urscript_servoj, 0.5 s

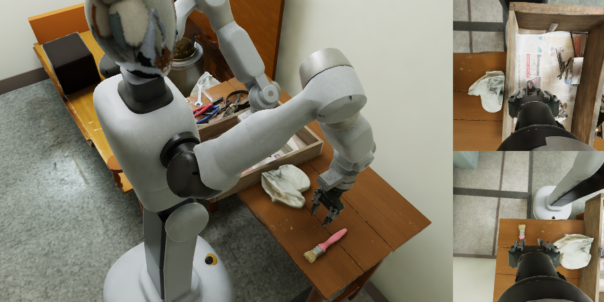R joints -107 -69 28 109 -23 41 -3, 344 -332 129, -17 0 -99, -5 100 1, 43. L joints 137 76 -72 -104 -8 -7 46, 379 34 56, 0 -1 -100, -3 100 -1, 30. Camera -206 -668 1130, 35 55 -76, 85 -53 0
servoj([-1.8673, -1.2061, 0.4839, 1.9029, -0.3999, 0.7119, -0.0543]) # right
rq_move(147) # right
servoj([2.3842, 1.3349, -1.2627, -1.8189, -0.1358, -0.1178, 0.8026]) # left
rq_move(181) # left

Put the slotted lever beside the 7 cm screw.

rq_move(146) # right
servoj([2.5166, 1.3558, -1.3125, -1.6806, -0.0116, -0.2099, 0.8260]) # left
rq_move(142) # left
